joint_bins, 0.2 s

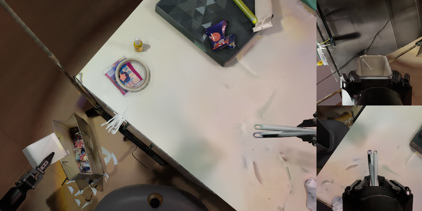R joints -101 -52 37 110 61 -9 -41, 386 -281 201, 1 19 -98, 100 -1 1, 19. L joints 113 -35 -11 -88 73 11 -30, 275 337 -88, 79 -37 -48, -24 53 -81, 77. Camera 304 30 882, 16 0 -99, 9 -100 2

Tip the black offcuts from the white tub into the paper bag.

128 128 128 128 128 128 128 0 157 143 114 110 102 116 113 114
